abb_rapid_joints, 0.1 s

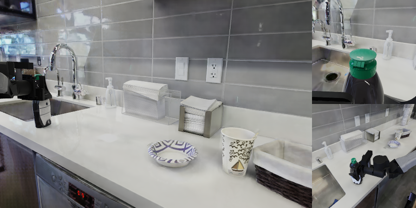R joints 67 118 85 28 31 4, 310 517 130, 80 59 -8, 59 -81 -1, 74. Camera 70 -452 304, 68 70 -22, 72 -69 2
MoveAbsJ [67.1,117.8,84.6,27.6,30.7,3.8], vmax, fine, tool0;
g_MoveTo 73.8;

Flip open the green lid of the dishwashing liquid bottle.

MoveAbsJ [67.3,118.3,84.1,27.0,32.9,3.6], vmax, fine, tool0;
g_MoveTo 74.0;
